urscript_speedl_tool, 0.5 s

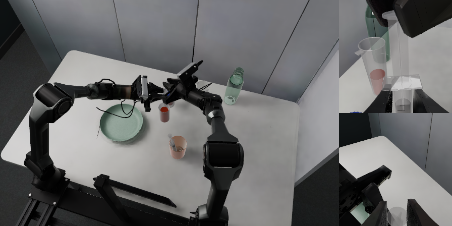R -8 856 657, -67 33 67, 72 6 69, 17. L -27 928 658, 95 27 13, 14 -1 -99, 16. Camera 1119, 0 85 52, 100 0 0

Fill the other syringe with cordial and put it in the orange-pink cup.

speedl(in_tool([0.013, 0.002, -0.007, 0.00, 0.00, 0.00]), a=5) # right
rq_move(255) # right
speedl(in_tool([-0.011, 0.000, 0.003, 0.00, 0.00, 0.00]), a=5) # left
rq_move(255) # left
